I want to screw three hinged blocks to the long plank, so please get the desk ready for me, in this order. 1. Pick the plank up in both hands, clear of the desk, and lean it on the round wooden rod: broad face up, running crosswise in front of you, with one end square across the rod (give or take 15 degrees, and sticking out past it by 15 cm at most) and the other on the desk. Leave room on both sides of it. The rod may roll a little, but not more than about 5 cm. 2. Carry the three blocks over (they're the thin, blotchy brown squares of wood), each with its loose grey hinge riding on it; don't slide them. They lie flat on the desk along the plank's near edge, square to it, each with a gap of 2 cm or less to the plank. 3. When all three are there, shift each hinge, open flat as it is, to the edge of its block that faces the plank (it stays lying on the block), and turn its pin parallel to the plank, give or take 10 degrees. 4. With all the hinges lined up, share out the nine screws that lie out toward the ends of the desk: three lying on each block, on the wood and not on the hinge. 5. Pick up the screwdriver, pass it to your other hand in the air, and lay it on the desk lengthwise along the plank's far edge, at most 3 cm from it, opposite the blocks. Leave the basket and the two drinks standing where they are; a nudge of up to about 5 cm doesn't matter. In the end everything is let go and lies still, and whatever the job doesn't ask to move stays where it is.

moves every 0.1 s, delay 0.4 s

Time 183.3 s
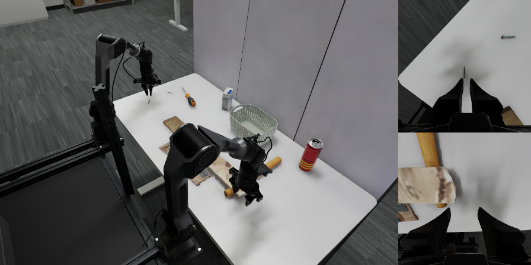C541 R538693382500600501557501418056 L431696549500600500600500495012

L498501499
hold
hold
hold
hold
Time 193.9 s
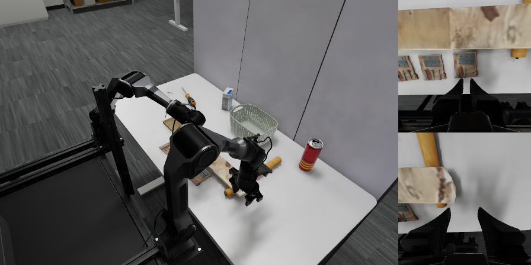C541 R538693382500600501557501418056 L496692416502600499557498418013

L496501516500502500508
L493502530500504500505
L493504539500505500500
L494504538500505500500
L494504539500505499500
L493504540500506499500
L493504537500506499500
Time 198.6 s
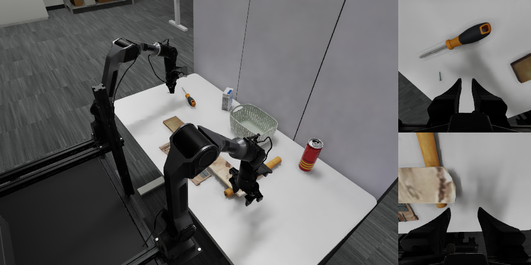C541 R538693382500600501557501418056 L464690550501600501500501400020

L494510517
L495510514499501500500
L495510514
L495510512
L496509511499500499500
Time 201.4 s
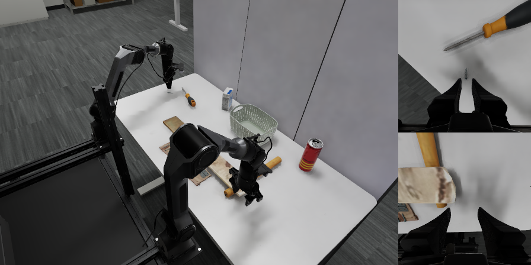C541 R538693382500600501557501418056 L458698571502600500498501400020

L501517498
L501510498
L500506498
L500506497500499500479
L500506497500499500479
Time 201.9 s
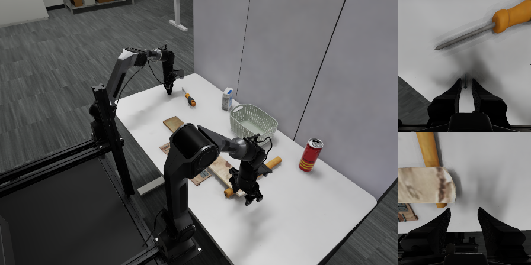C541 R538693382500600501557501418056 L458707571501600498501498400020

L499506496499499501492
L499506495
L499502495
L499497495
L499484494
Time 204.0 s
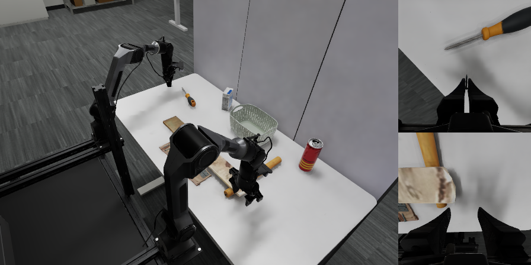C541 R538693382500600501557501418056 L459694570503600502503501400004

L504497484499499500497
L508496472498497500497
L510497464498496500497
L510497465499496500497
L511498464499496500497
L511499463500495500497
L511501465500495500497
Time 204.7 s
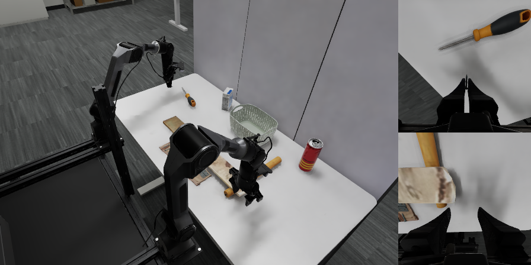C541 R538693382500600501557501418056 L459692563501600500504500400004

L511502464500495499497
L511503463500495499497
L510503465501495499497
L511503464501495499497
L512503463501495499497
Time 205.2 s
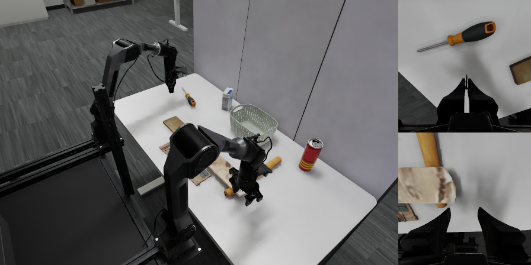C541 R538693382500600501557501418056 L464691547500600498510498401004

L511503465500496499497
L511503464500496499497
L511503462500495499497
L510503464500495499497
L511503463501495499497
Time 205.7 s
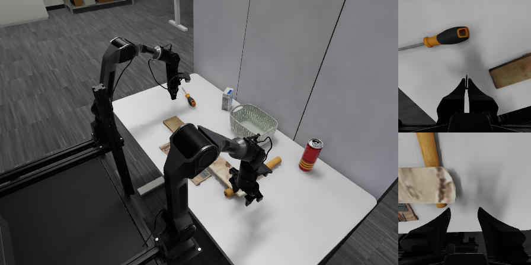C541 R538693382500600501557501418056 L468690531500600498516498401004

L511502462501495499497
L510502464501495499497
L510503463500495499497
L511503462500495499497
L510503464500495499497
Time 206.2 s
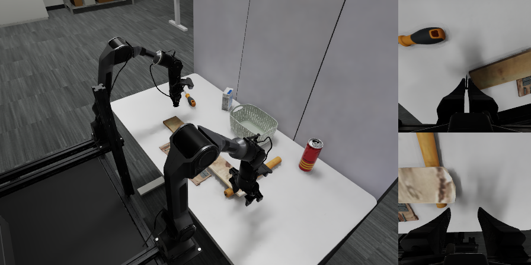C541 R538693382500600501557501418056 L472690515500600498522498402004

L511503463500495499497
L511503462500495499497
L510503464500495499497
L510502463500495499497
L511502462500495499497
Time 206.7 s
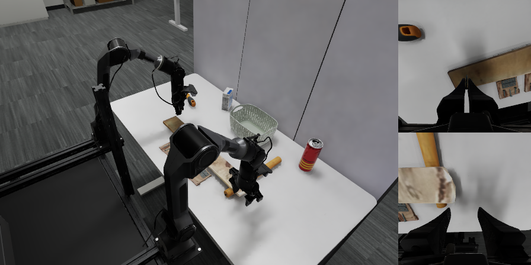C541 R538693382500600501557501418056 L476690499500600498528498404004

L510502464500496499497
L511502463500496499497
L513502462500495499497
L513503464500495499497
L513504462500495500497
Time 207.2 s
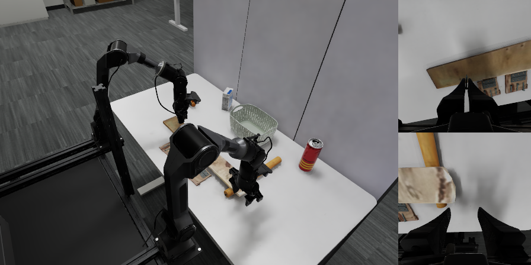C541 R538693382500600501557501418056 L480690483500600498533498406004

L513504461500495500497
L512504463500495501497
L511504463500495501497
L510505461500495501497
L509505464500496501497
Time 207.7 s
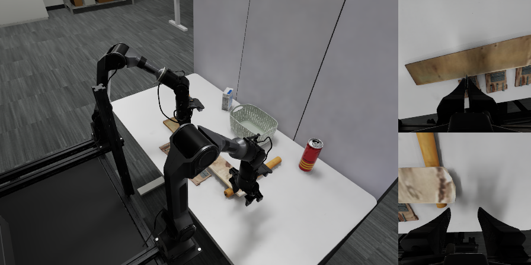C541 R538693382500600501557501418056 L484690467502600498539498408004

L510504462500496501497
L511504461500495501497
L510504463500495501497
L510505463500495501497
L510505462500495502497
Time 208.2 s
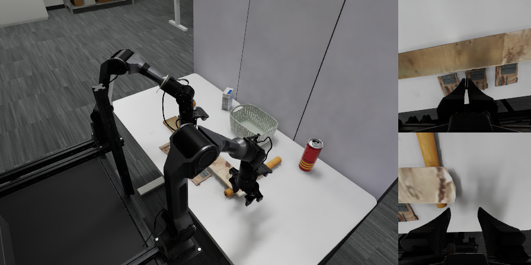C541 R538693382500600501557501418056 L489690451502600498544497410004

L510505463500496502497
L509504462500496501497
L509504461500496501497
L509504463500496501497
L509510463500496500497
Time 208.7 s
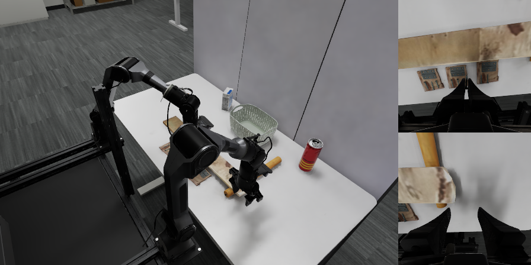C541 R538693382500600501557501418056 L493690435502600498550497413004

L509515463500495499497
L508516468500496499497
L505524480501497501497
L503529492501499502497
L502531498502499503497
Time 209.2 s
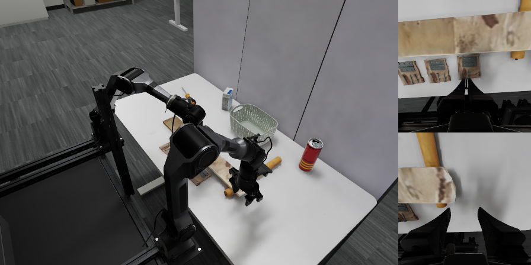C541 R538693382500600501557501418056 L497690419503600497554496416004

L503526499
L504522499
L505519499
L504517500
L503515501
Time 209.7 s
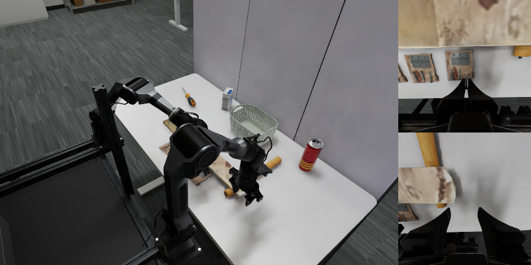C541 R538693382500600501557501418056 L497698412500600499556499417004

L501515502
L500517502
L500518502
L500516503
L501511503
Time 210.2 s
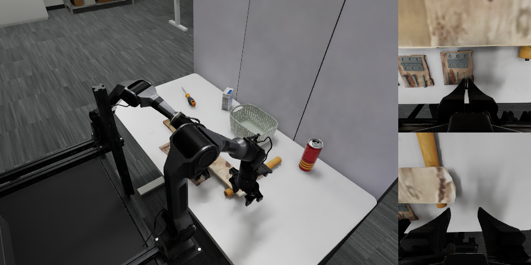C541 R538693382500600501557501418056 L498702412501600499557498418004

L501507503
L501506502500500500514
L501506502500500500509
L501506502500500500505
L501506502
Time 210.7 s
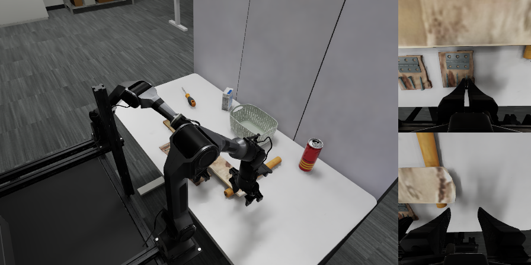C541 R538693382500600501557501418056 L498705412501600499557498418004

L501506503
L501506502
L501505502
L500504501
L499503501
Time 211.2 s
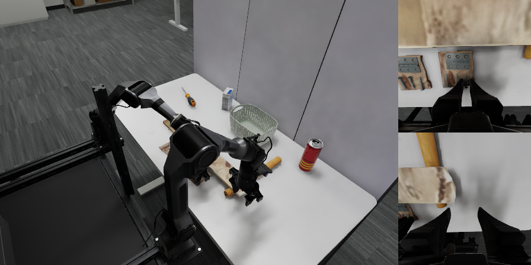C541 R538693382500600501557501418056 L498705412501600499557498418013

hold
L499502501
hold
L499497500
L499492500
L499480500
L500468500
L501457499499500498500
L504449497497500494500
L504460497497500494500
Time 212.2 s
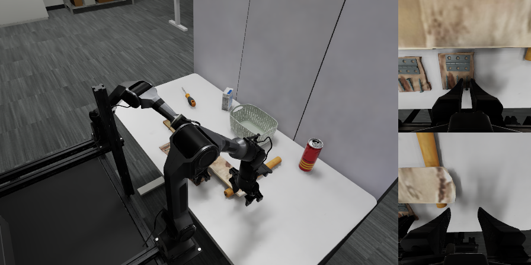C541 R538693382500600501557501418056 L498706412501600499557498418013

L503474497498500496500
L500485497
L499489498
L500489497
L500489497
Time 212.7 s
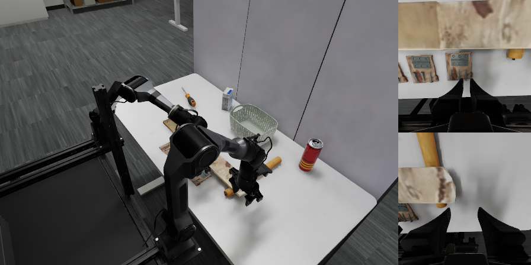C541 R538693382500600501557501418056 L499695413504600497557495418013

L500490497
L501492498
L501495498
L501498499
hold
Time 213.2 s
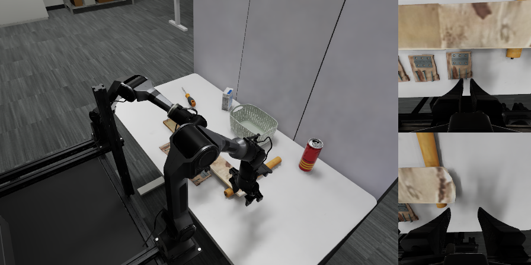C541 R538693382500600501557501418056 L499693412504600497557496418013

hold
hold
L500499508500503501540
L499498515501506501540
L498496529502511502533
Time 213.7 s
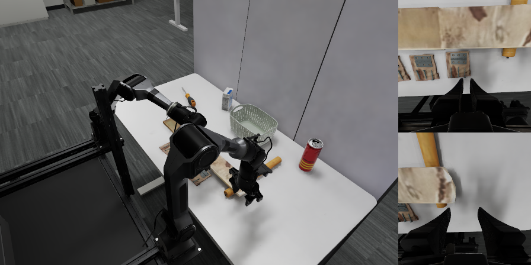C541 R538693382500600501557501418056 L499692412505600497557494418013

L496497540502515503514
L495498540502515503500
L495499542502515503500
L495500543502516502500
L495501540501516502500
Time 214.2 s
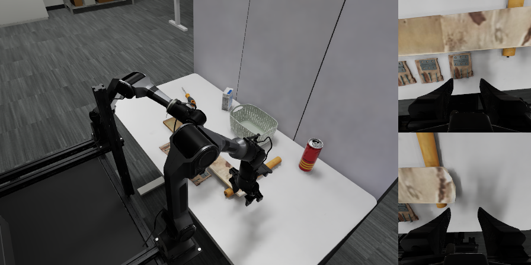C541 R538693382500600501557501418056 L499690414505600497552494415055

L496502541501517501500
L496503542500518501500
L497504540500517500500
L497504541500517500500
L498504542500517499500
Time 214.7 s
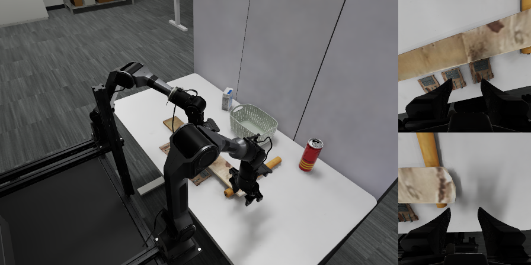C541 R538693382500600501557501418056 L497688434501600499531499405060

L498504539500516499500
L498504540500517499500
L497504541499517500500
L497504540499517500500
L497504541500517500500
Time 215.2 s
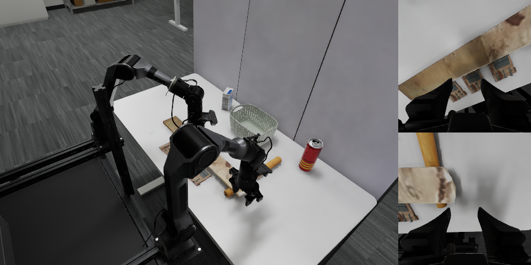C541 R538693382500600501557501418056 L496688451500600500508500400060

L496504542500517500500
L496503538499516500500
L496503539499517499500
L496503541499517499500
L496504538499516500500
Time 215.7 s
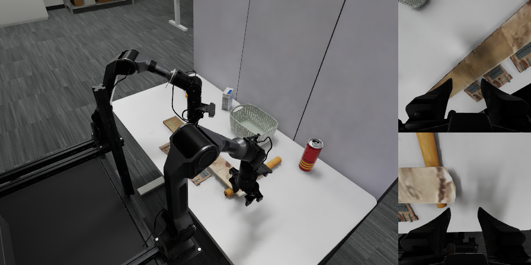C541 R538693382500600501557501418056 L495688468500600500485500401060

L496504538499516500500
L497503540499517500500
L498503538499516500500
L499503538499516500500
L497506539499517500500
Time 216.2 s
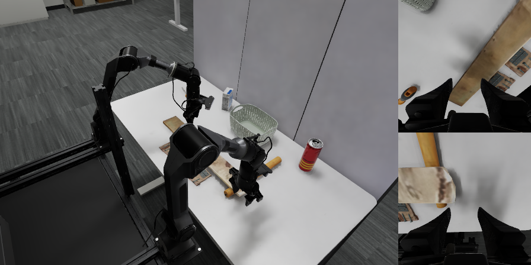C541 R538693382500600501557501418056 L494688485500600500462500407060

L496507537498516501500
L496506539498516502500
L496506540498517502500
L496506537498516502500
L495506537499516501500
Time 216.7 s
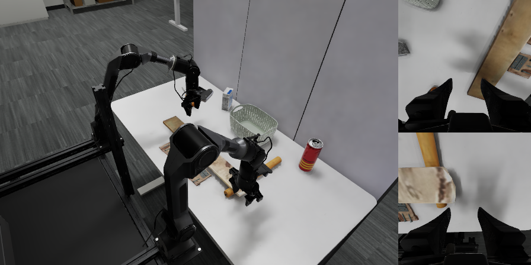C541 R538693382500600501557501418056 L493687501502600501441502419060

L495506538499517501500
L495506536499516500500
L495506538499516500500
L496507536500516499500
L496507532500514499500
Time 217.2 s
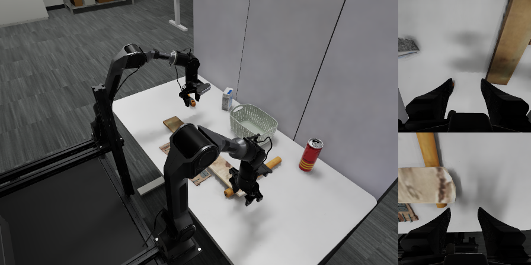C541 R538693382500600501557501418056 L493687518501600501425502434060

L497507523499511499500
L498507519499509499500
L499507516499507499500
L498507514499506500500
L498507512499505500500
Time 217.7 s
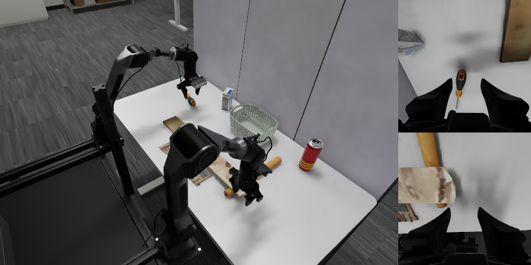C541 R538693382500600501557501418056 L491686534503600504412504452060

L498507509499504500500
L498507508499504500500
L498507508499504500500
L499507509499504500500
L499507508498503500500
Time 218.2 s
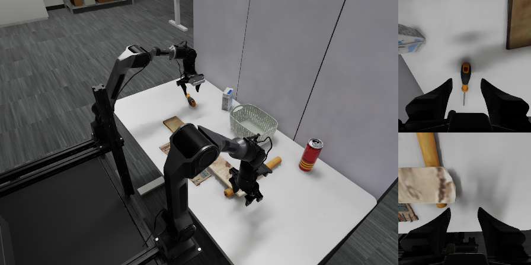C541 R538693382500600501557501418056 L491686540505600505408507461060

L499507505
L498507501
L498507499
L498508498
L498507498
